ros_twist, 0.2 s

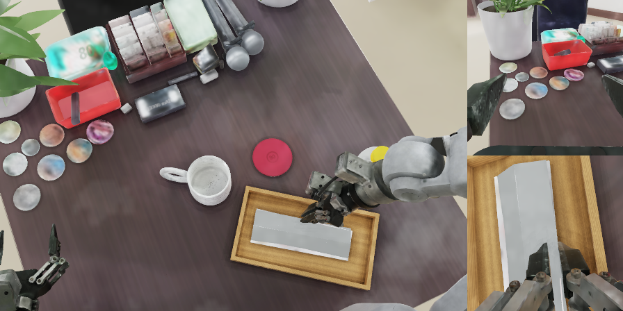R 261 -154 27, 8 48 -87, 79 -56 -24, 12. L 419 330 189, 92 -27 -28, -28 -96 2, 88. Camera 164 50 1024, 27 -12 -96, -40 -92 0

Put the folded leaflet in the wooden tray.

right_twist: {linear: {x: 0.004, y: -0.012, z: 0.078}, angular: {x: -0.01, y: 0.01, z: 0.01}}
right_gripper: {position: 0.030}
left_twist: {linear: {x: 0.000, y: 0.000, z: 0.000}, angular: {x: 0.00, y: 0.00, z: 0.00}}
left_gripper: {position: 0.088}
